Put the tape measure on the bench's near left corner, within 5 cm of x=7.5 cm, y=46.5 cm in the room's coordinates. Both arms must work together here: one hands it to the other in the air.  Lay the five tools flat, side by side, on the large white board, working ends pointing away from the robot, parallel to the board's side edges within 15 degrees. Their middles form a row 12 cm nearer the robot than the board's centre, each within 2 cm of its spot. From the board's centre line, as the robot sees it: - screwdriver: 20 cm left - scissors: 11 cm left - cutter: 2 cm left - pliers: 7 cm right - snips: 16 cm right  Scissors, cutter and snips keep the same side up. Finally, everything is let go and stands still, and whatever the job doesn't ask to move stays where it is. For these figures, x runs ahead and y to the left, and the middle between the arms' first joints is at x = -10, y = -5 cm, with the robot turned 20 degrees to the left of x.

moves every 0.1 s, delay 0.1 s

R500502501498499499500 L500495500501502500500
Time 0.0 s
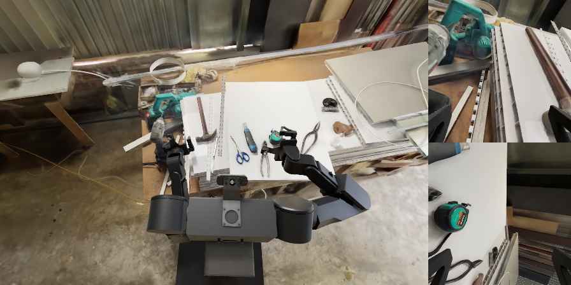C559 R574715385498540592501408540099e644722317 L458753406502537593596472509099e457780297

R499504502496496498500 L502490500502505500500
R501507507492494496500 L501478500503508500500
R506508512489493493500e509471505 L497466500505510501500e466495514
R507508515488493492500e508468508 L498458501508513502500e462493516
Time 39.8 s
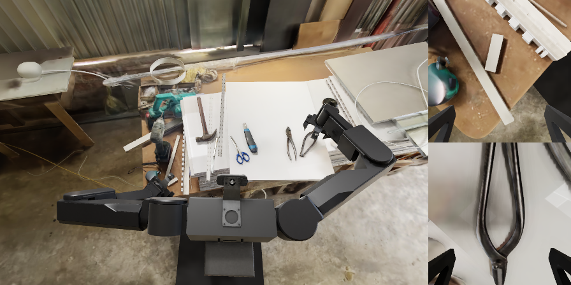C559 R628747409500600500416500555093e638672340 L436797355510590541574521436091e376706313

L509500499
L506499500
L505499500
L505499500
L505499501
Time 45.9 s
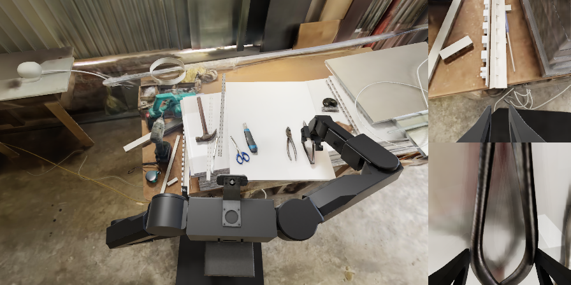C559 R622755401501600500400501503063e642674334 L465800345494571571600504505014e403757297

R502507495 L506509491500493499500
R503507496500499500490 L503506497501495500500
R503509496 L505503500503495500500e515509475
R504509496 L505504498502494499500e518509468
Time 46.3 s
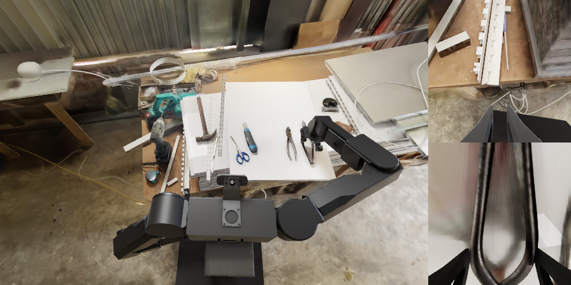C559 R621756401500600501400500500063e642674334 L468800344490568572599501512014e409762288

R504507496 L503509491499494499500
R504505497 L500507496
R504503497 L498504500e502500495
R503502497 L498503501e501500496
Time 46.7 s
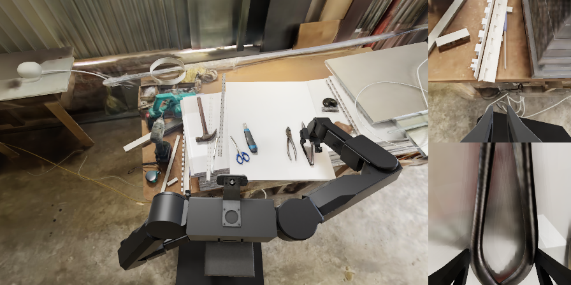C559 R621758401500600500400500500063e642675334 L470802342488569571599499517014e413764282

R503502497 L498504499
R503502498 L499503499
R504502498 L498503499
R503501498 L499502499
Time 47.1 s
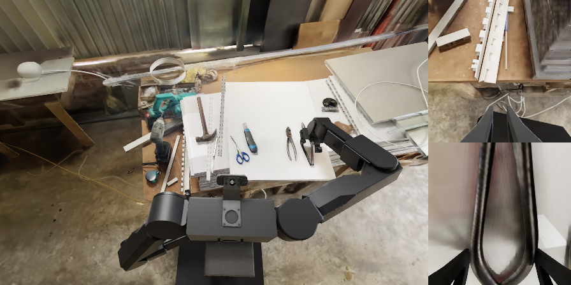C559 R621758401500600500400500500063e642675334 L469802342488569571598500517014e413764281

R503500498
hold
hold
hold
